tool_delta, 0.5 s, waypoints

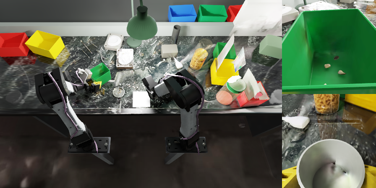R 192 856 536, 71 36 61, 66 0 -75, 58. L -273 848 567, 73 29 62, 65 1 -76, 80. Camera 890, 0 88 48, 100 0 0

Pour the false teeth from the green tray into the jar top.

R500507501498503501459 L500500500500500500459
